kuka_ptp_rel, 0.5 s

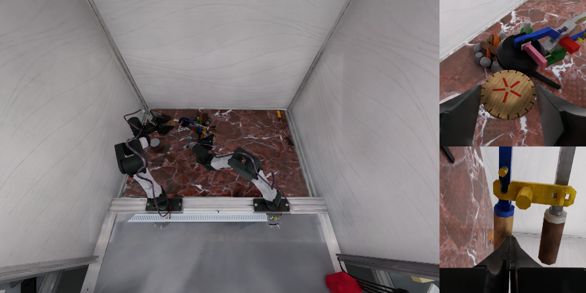R joints 60 131 78 42 64 -80, 396 46 132, 99 -8 -9, 9 -1 100, 0. L joints 20 107 57 45 75 4, 451 306 184, 60 -80 -2, -80 -60 -1, 56. Camera -178 4 964, 51 -1 -86, 0 -100 1

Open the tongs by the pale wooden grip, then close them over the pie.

R: PTP_REL {A1 -0.61, A2 5.80, A3 11.59, A4 -17.02, A5 -2.26, A6 11.80}
L: GRIP(15.1)
